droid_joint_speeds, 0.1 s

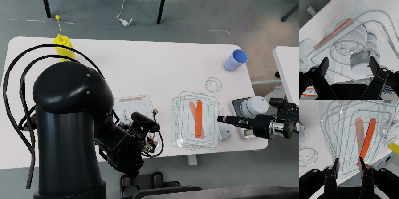R joints 115 -53 -68 122 -29 -7 8, 296 -198 207, 37 50 -78, 1 84 55, 41. L joints -99 4 52 -116 39 25 29, 274 103 125, 35 -25 -91, 54 84 -2, 87. Camera 138 200 851, 34 -18 -92, -7 -98 17

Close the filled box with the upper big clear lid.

[0.01, -0.03, -0.03, 0.00, -0.03, 0.02, 0.02, 0.55, -0.38, 0.59, -0.13, -0.24, -0.13, -0.32, -0.45, 0.00]
